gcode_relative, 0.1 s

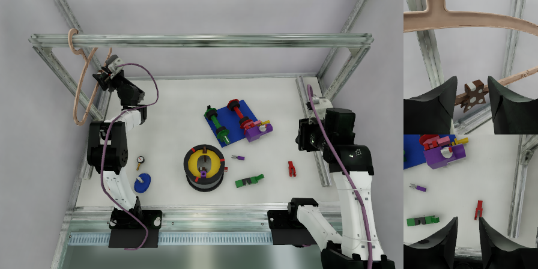R 220 -303 271, 74 7 -67, 9 -100 0, 30. L 498 425 334, 51 79 35, 84 -55 1, 41. Camera -167 16 969, 51 3 -86, -1 -100 -4

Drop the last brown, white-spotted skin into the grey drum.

T1 G91 G1 X0.0 Y0.0 Z0.0 A0.0 B0.0 C0.0 S29.9
T2 G91 G1 X-0.1 Y-0.5 Z-0.7 A-0.7 B0.3 C0.9 S42.0
